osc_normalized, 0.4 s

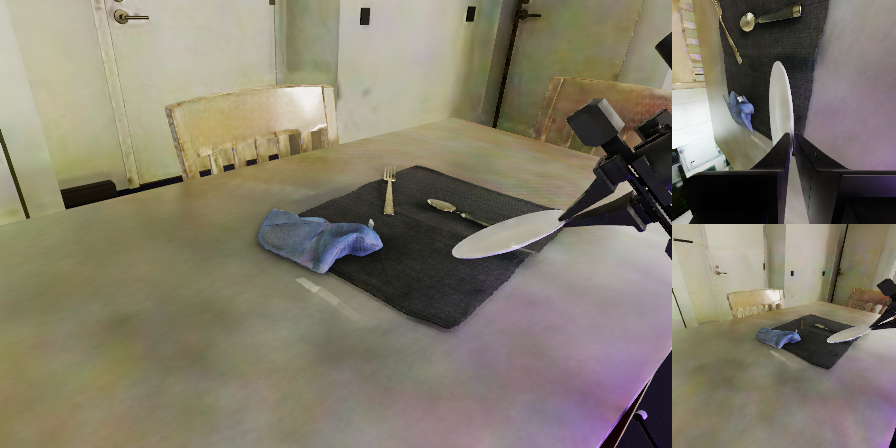R 350 34 119, 65 16 -75, -73 -16 -67, 2. Camera 194 512 331, 66 -58 -47, -64 -77 3

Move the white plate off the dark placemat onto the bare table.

[-0.145, -0.039, -0.003, 0.000, 0.000, 0.000, 1.00]
